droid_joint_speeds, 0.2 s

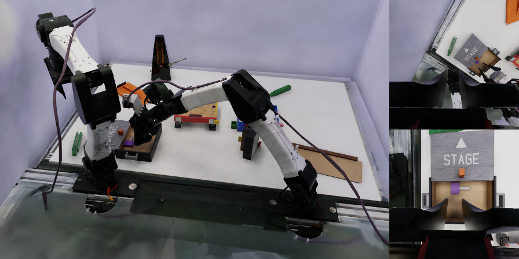R joints 66 133 100 -10 -20 -13, 199 252 44, -2 77 -63, 100 -1 -5, 39. L joints 43 69 83 -79 3 6, 161 448 246, 34 25 -91, 59 -81 0, 29. Camera -714 -79 863, 77 11 -63, 14 -99 0

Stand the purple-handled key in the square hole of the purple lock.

[0.02, 0.10, 0.16, -0.11, 0.02, -0.02, 0.56, 0.00, 0.00, 0.00, 0.00, 0.00, 0.00, 0.68]
